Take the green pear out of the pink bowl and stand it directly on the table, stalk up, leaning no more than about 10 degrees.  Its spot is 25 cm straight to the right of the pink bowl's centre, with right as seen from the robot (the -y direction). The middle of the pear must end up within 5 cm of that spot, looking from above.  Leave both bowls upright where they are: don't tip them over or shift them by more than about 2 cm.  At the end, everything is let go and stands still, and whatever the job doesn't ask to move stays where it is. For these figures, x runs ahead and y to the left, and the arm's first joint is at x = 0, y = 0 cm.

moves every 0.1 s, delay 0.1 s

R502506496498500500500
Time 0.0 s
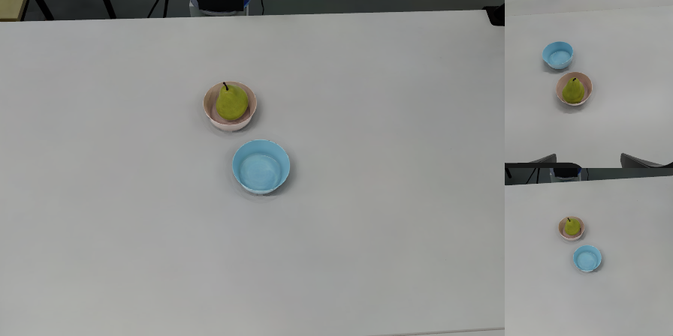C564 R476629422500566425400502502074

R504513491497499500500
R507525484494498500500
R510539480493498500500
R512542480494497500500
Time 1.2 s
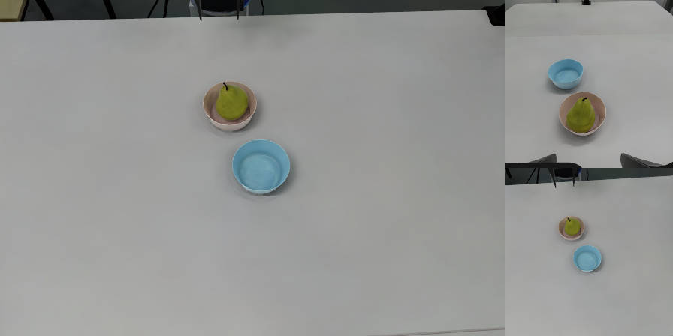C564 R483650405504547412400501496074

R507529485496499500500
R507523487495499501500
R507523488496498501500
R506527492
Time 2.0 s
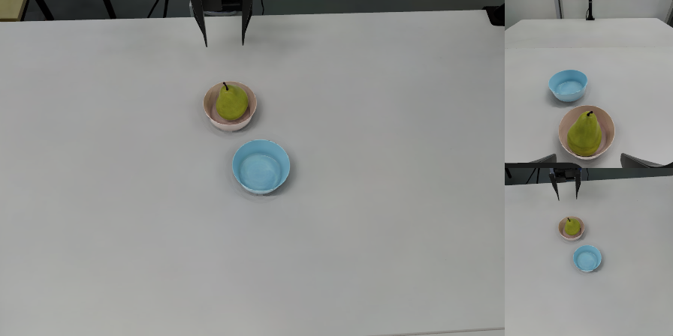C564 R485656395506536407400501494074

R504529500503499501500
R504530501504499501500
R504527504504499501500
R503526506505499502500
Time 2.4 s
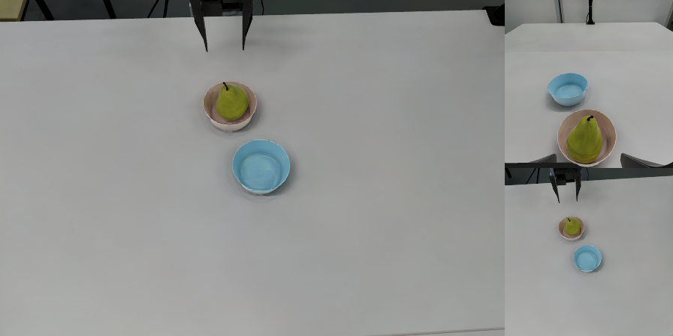C564 R485657393506534406400501494074

R503525507505499502500
R503526508506499502500
R503527508506499502500
R503528509507499502500
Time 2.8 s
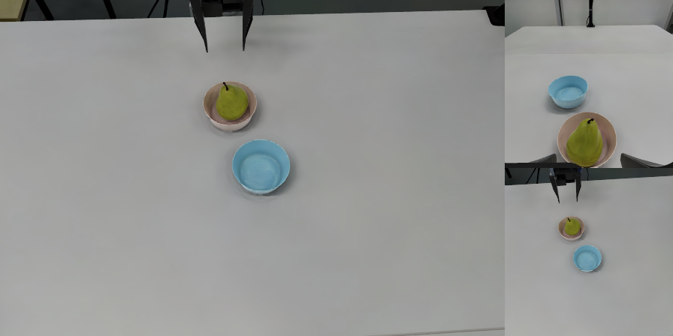C564 R486657392506532406400501494074

R502525508507499501500
R500516505504500501500
R499506502
hold
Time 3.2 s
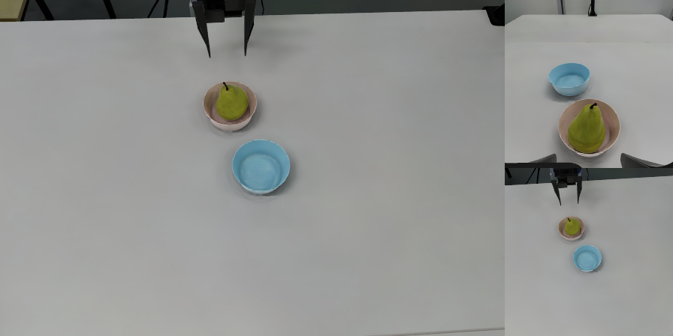C564 R486663394507537407400501493074

hold
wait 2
R501504492
R502508484
R504512471
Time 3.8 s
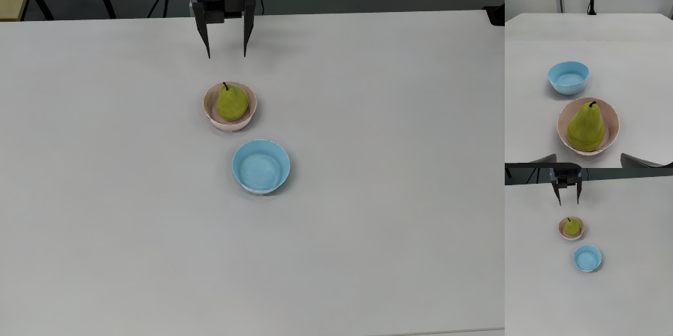C564 R486664394507538408400500493074

R504505462
R504492456494500499500
R503482465492500499500
R503481470492500499500
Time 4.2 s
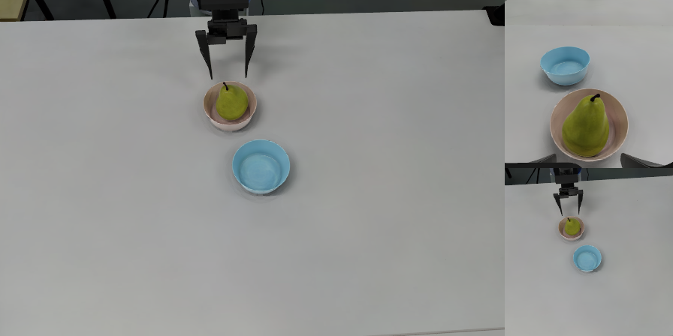C564 R487674387506543410400500493074

R502485473494500499500
R502489473495500499500
R502491476496500499500
R502490480496500499500
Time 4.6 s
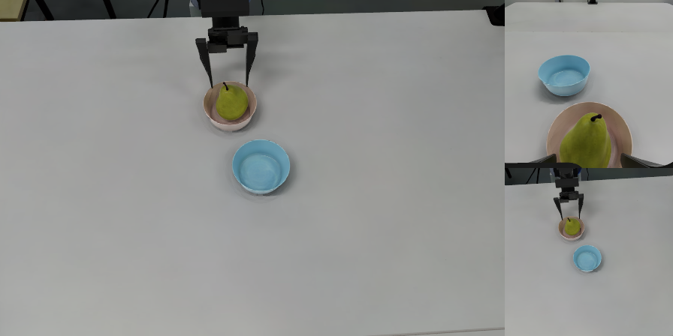C564 R487674381507541409400500493074

R501488482495500499500
R501487482495500499500
R502488481495500499500
R502488480495500499500
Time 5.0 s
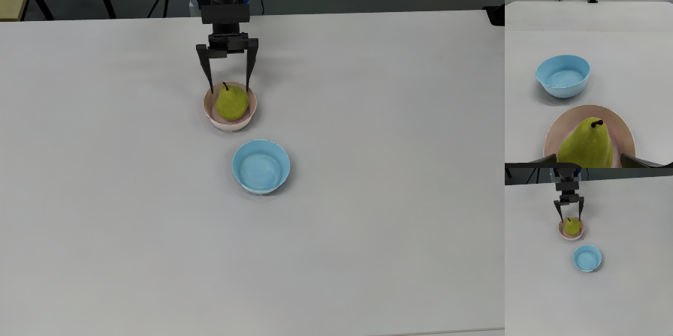C564 R487675379507542409400500493074

R501487481495500499500
R501487485496500499500
R501485487496500499500
R501485488496500499500
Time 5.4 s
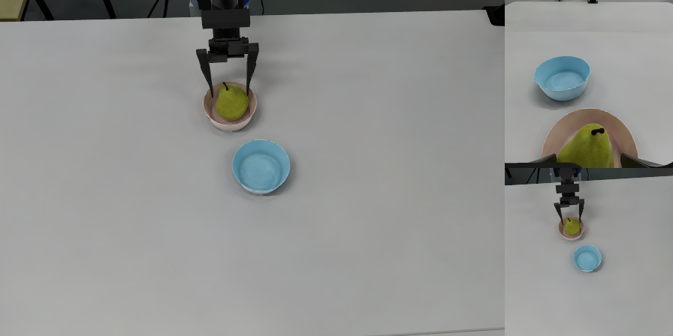C564 R488676377507541409400500493074

R501486489496500499500
R501487490496500499500
R501490492497500499500
R500494495
